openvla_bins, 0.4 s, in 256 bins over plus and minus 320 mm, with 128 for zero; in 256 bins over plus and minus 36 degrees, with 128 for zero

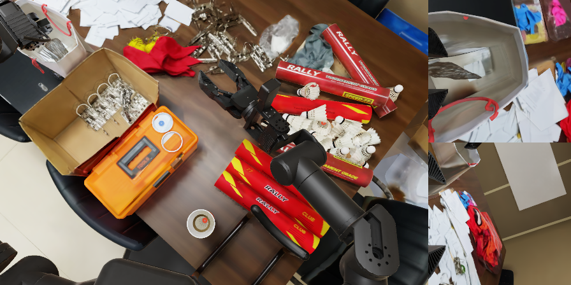R -6 -202 871, -65 -72 25, 73 -50 46, 70. L -501 -311 926, -31 -24 92, 82 -56 13, 39. Camera 1169, 0 -21 -98

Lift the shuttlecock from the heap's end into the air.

128 128 128 128 128 128 164 132 128 111 128 128 133 109
